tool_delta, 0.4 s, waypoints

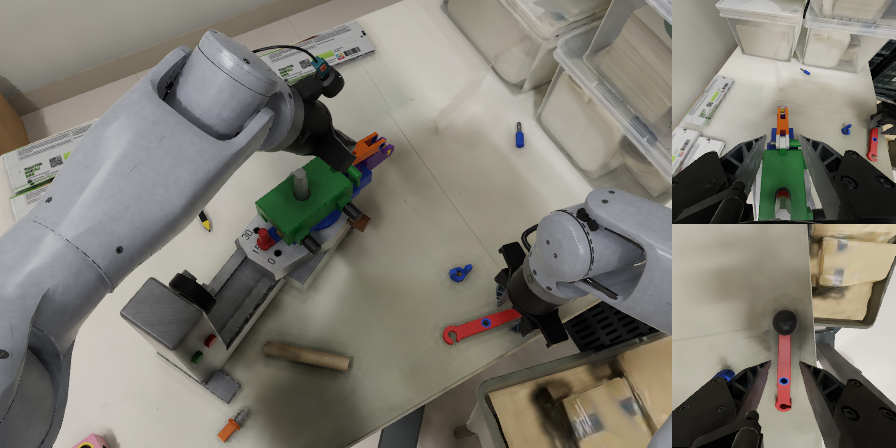R 245 784 257, -10 99 -3, 32 0 -95, 34. L 2 614 437, 44 80 40, 67 0 -74, 40. Camera 809, 0 89 46, 100 0 0

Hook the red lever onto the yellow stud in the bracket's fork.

R502498508500500500502 L500501500500500500499
